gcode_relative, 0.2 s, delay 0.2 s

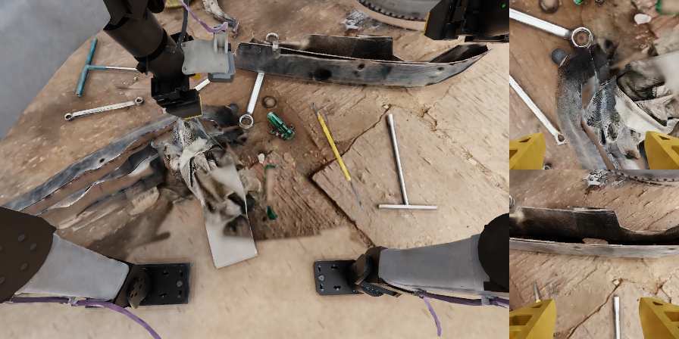R 415 -349 297, 66 -3 -75, -4 -100 0, 52. L 349 99 215, 14 -27 -95, -99 -7 -13, 64. Camera 59 4 584, 33 -3 -94, -3 -100 2

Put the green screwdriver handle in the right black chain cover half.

T1 G91 G1 X0.0 Y0.0 Z0.0 A0.0 B0.0 C0.0 S51.8
T2 G91 G1 X10.5 Y-29.6 Z-21.9 A-0.3 B-0.6 C-11.4 S54.3
